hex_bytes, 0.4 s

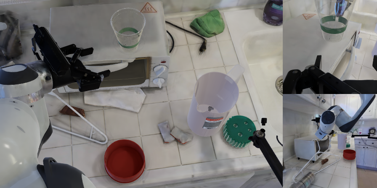R -114 845 541, 77 38 51, 56 -2 -83, 87. Camera 1076, 0 89 46, 100 0 0

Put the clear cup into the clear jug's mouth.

8077B28678348707F700A
